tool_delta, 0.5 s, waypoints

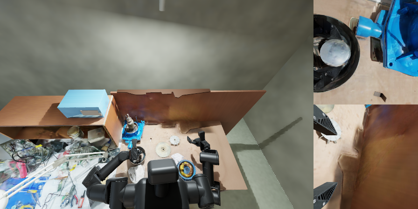R 347 1102 562, -22 56 80, 96 -1 28, 108. L -200 1267 447, -4 93 37, 99 0 11, 66. Camera 1301, 0 76 65, 100 0 0

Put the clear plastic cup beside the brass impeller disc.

L529504439500500502493
